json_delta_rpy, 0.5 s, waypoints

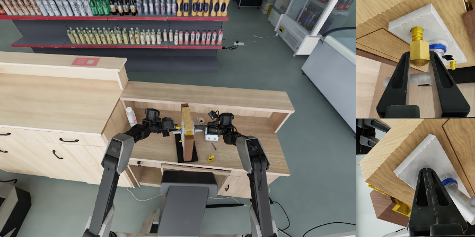R 510 -86 281, 32 93 -20, 77 -37 -52, 0. L 502 28 284, 36 -82 -44, -85 -11 -51, 19. Camera -59 5 1013, 65 1 -76, 1 -100 0

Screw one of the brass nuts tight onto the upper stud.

{"right": {"position": {"x": -3.7, "y": 6.0, "z": 0.8}, "rotation": {"roll": 0.1, "pitch": 0.3, "yaw": 0.9}}, "left": {"position": {"x": 1.8, "y": -11.1, "z": 0.7}, "rotation": {"roll": -0.1, "pitch": 0.0, "yaw": 0.0}, "grip": 0.00}}
